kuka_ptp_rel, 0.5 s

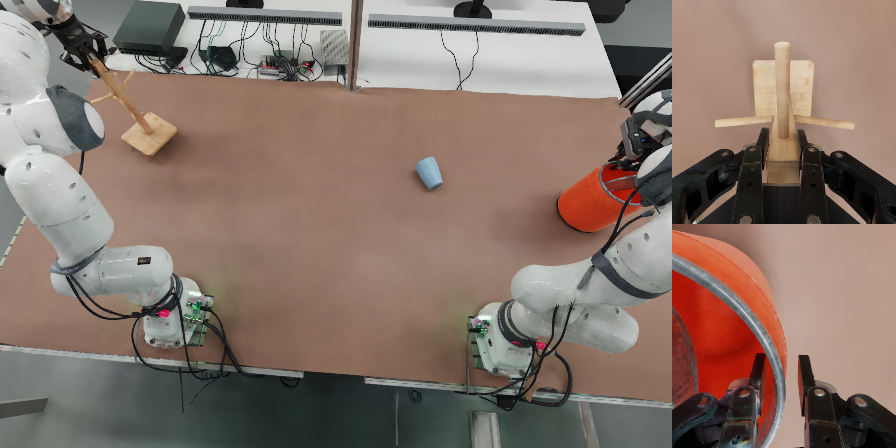R joints -29 18 -8 -109 10 131 -134, 531 -894 193, 13 1 -99, 99 3 13, 22. L joints 10 23 16 -75 -6 99 -36, 630 801 353, -1 1 -100, 88 -47 -1, 26. Camera -160 -3 1097, 40 3 -92, 8 -100 1

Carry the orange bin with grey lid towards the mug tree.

R: PTP_REL {A1 2.18, A2 5.11, A3 -1.10, A4 9.75, A5 -6.29, A6 -12.31, A7 8.36}
R: GRIP(46.3)
L: GRIP(0.0)
